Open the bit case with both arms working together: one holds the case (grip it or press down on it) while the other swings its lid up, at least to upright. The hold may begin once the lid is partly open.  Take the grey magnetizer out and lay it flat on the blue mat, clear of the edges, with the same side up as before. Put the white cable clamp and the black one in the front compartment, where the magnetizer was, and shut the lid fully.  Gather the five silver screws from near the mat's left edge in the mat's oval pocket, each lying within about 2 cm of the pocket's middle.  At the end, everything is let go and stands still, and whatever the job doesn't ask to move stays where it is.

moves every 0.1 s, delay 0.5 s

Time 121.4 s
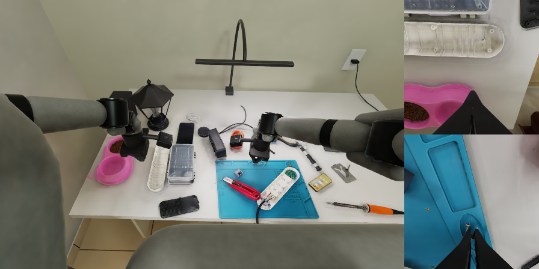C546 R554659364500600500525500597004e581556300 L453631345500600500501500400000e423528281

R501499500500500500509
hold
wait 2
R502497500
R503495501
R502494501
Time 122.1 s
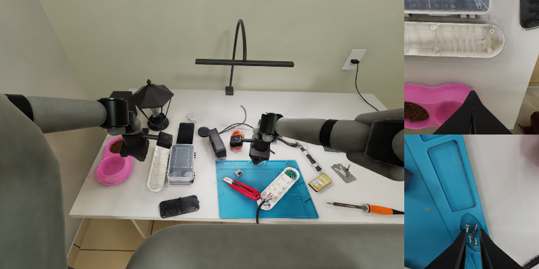C546 R555659364500600500525500597014e581556300 L453631345500600500501500400000e423528281

R503493501
R504491501
R504491499
R504490499
R505489499
R504485498
R503483497
R489487489500495500500
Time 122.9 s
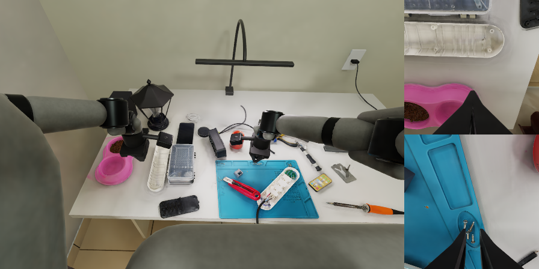C546 R554656365500600501525499597014e582555300 L453631345500600500501500400000e423528281

R475491481500488500500
R462495476499483500500
R457497477500480500500
R452496479501478500500
R448494478500478500500
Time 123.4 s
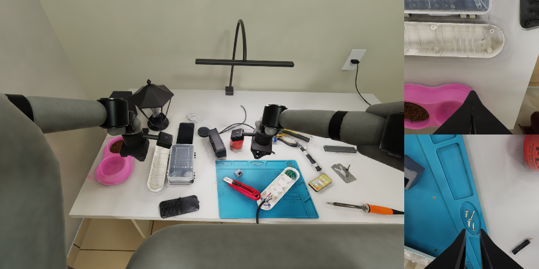C546 R554650364500600501523499597014e584551300 L453631345500600500501500400000e423528281

R454495478500480500500
R460495480501481500500
R472501485500487500500
R480507489500492500500
R491510495500497500500
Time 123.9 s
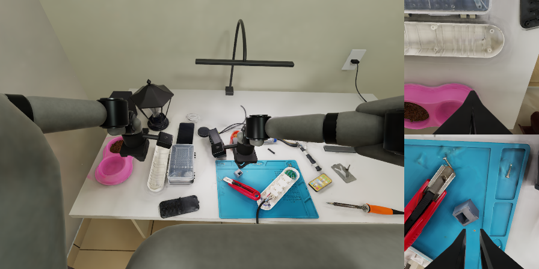C546 R535650352500600500491500600014e583549300 L453631345500600500501500400000e423528281

R499514496
R502512500
R500509501
R498506501
R498505501
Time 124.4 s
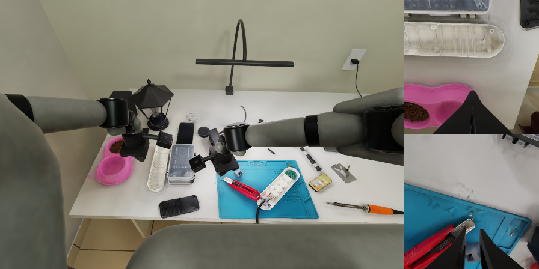C546 R518650345499600501468499595014e577549302 L453631345500600500501500400000e423528281

R500505502
R501504502
R500502502
R499500502
R498499502
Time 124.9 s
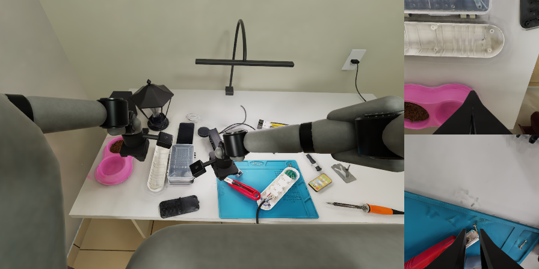C546 R519656344500600500468500595015e575553302 L453631345500600500501500400000e423528281

R498498502
R498498502
R499499501
hold
hold
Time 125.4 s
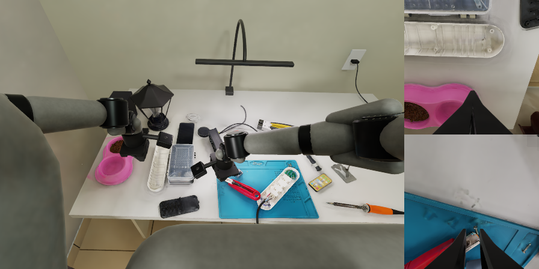C546 R520657344500600499468501595015e575554302 L453631345500600500501500400000e423528281

hold
R500502500
R500505499
R500505498
R500504499
R500503500
R500503500
R500502499
R499502499
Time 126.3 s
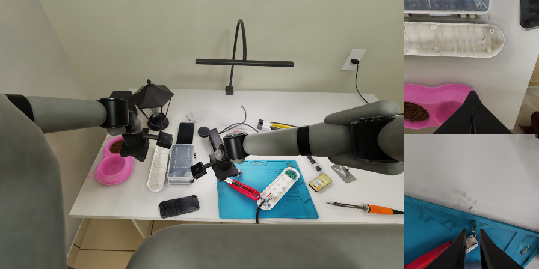C546 R520659345500600500468500595015e574555302 L453631345500600500501500400000e423528281

R500502500
R499501500500499500485
R500499500500500500485
R501498499
R500498499
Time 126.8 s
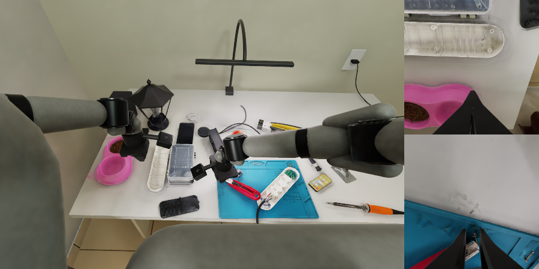C546 R520661345500600500468500595015e574556301 L453631345500600500501500400000e423528281

R502499500
R503499500
R502499500
R502499499
R502499499
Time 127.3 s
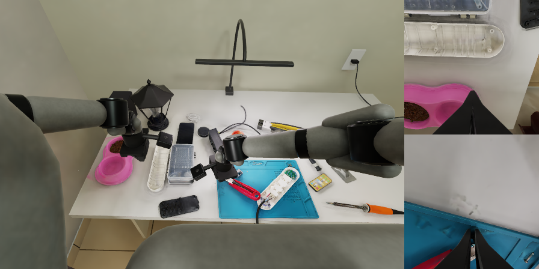C546 R520661345500600500468500595005e573556301 L453631345500600500501500400000e423528281

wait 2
R499496499
R497493499
R499491500
R502491501
R505491500
R506490500
R505488500
R505486500
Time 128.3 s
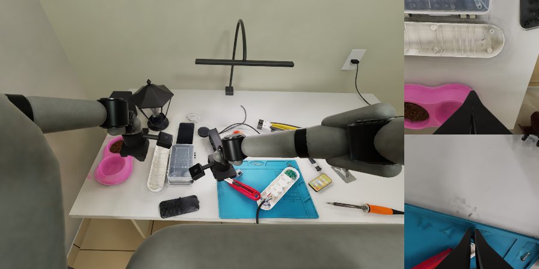C546 R518659345499600501467499594005e574556302 L453631345500600500501500400000e423528281

R508484500
R511483501499503499496
R528489510499509499496
R542494518499513499496
R552497526499516499496
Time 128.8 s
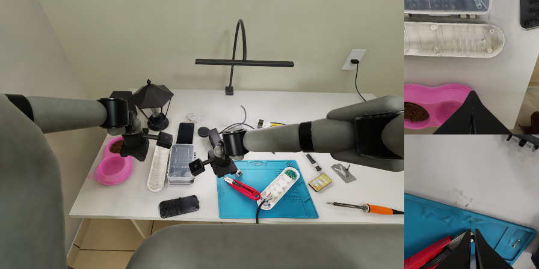C546 R518654346499600501467498594005e575552302 L453631345500600500501500400000e423528281

R553499527499516500496
R549500526499515500496
R548503522498515500496
R540508516498514500496
R532511512498512500496
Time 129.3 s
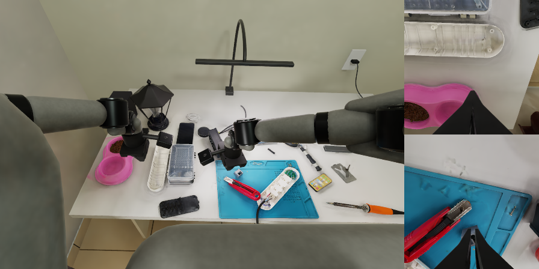C546 R529648351500600501479499598005e581548301 L453631345500600500501500400000e423528281

R516514503498506501496
R504513498
R495512497
R495510500
R500509502
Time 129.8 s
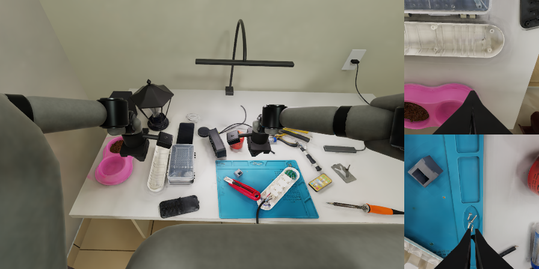C546 R552649365501600502505498600005e585548299 L453631345500600500501500400000e423528281

R500508501
R498506501
R497506501
R499505502
R500504502
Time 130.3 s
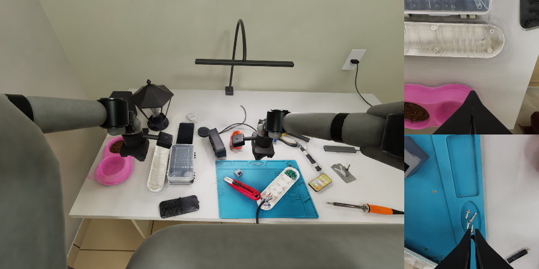C546 R556655364500600500509500600004e584552299 L453631345500600500501500400000e423528281

R500502501
hold
R498500501
R498500501
R498500501
